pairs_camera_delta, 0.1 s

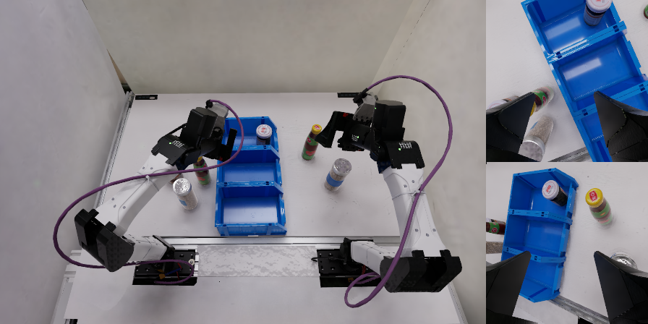R 264 -73 807, -39 -35 85, 90 4 43, 89. L -81 -49 858, 30 -25 92, 93 31 -22, 84. Camera 950, -3 -51 -86

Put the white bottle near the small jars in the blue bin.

R: position x=+0 y=+0 z=+0 | L: position x=-41 y=+48 z=-7 rotation rx=-5.4 ry=-2.1 rz=+1.9 grip=+2
